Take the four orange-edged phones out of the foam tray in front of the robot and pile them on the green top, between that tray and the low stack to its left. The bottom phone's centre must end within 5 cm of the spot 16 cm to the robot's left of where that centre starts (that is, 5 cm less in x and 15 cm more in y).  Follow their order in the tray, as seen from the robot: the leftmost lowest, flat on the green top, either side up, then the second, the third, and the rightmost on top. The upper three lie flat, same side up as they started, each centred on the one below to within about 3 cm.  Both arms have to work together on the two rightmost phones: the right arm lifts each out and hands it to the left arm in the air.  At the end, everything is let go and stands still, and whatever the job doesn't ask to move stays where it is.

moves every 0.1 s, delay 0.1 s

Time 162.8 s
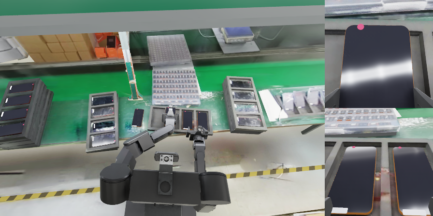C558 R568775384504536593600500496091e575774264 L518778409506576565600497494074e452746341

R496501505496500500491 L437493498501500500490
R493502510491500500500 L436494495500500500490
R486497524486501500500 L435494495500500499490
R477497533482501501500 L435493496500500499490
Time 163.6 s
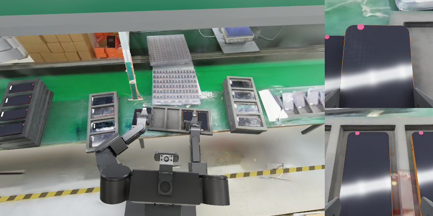C558 R560778400504572570600500493082e569773290 L471781408504578563600500493074e415743329

R488518509493500500500e501495516 L484505500
R491518502496499500500e506498505 L488506501
R494510500 L492502502
R502505500 L491500502
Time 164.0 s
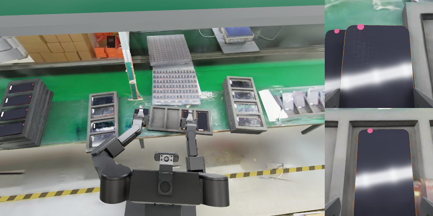C558 R555784401504577564600501493082e568771297 L469784408506577563600499492074e412744326

R503502501 L493496502
R503502501 L494496502
R503502500 L494496502
R503501501 L494496502
R503501501 L494496502
R503501501 L494496502
R503501501 L495497501
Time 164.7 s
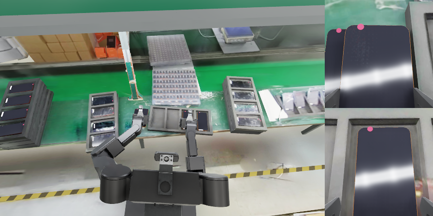C558 R555784401504577564600501493082e568771297 L468784408506577564600499492074e412744326

R503501501 L497498500
R502500501
hold
hold
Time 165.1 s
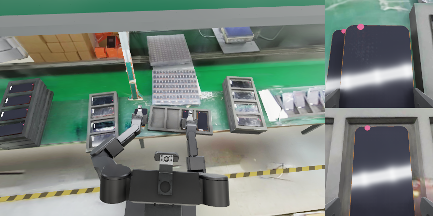C558 R556785402504577564600500493082e568771297 L467784408505577564600499493074e411744325

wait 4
R502503499500502501500 L496502503
R504506500500503501500 L492504505
R503511499 L483509509500500501490
R501516498 L476515511499500502490
R500515496 L477518508
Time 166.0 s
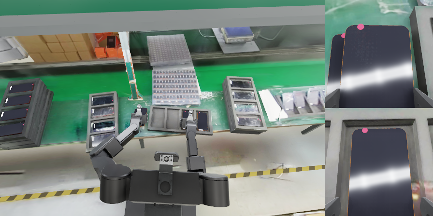C558 R557786403505576565600501492082e569771297 L464786411507576564599499490074e410743325

R499512496e505500497 L485517505
R499508496e506500498 L495513502
R501506496 L500512500
R501504497 L502507500
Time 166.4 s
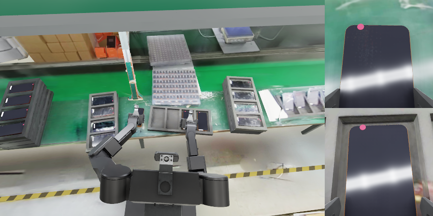C558 R557788403505576565600501491082e570771297 L459791413505577564600501492074e409743324

R499504496 L504504500
R499504496 L505502500
R499504497 L505502500
R499504497 L505502500
R500504497 L504502500
R499504496 L503501500
R499504497 L503501500
R499504497 L503500500
R499504497 L503500500
R499504497 L503500500
R499504497 L503500500
R499504496 L503500500
R499503497 L504500500
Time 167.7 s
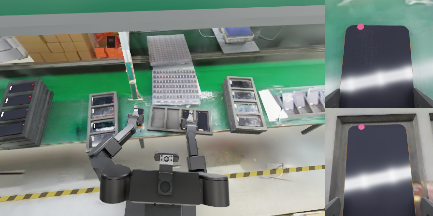C558 R557789402505576564600501491082e570771297 L458792413504577564600501492074e409743324

R499502498 L503500500
L503500500
L503500501
R499503499500500500495 L503500500
R499505499500500500495 L503500500
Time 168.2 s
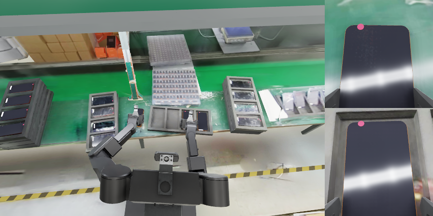C558 R557789402505576565600501491080e570771297 L458792413504577564600501492074e409743324

R499506498 L503500500
R499506498 L503500501
R499504498500500500460 L503500500500501500516
R499503498500500500460 L503500500500501500516
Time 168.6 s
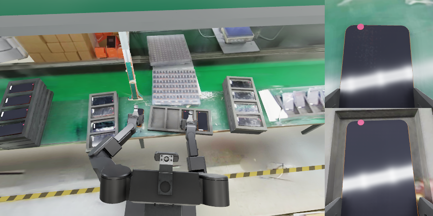C558 R557790402505576565600501491074e570771296 L458792413505577564600501492074e409743324

R500503498499501500460 L503500500500500500515
R500503498499501501460 L503500501
R500503498499500501460 L503500500
R500503498 L503500500
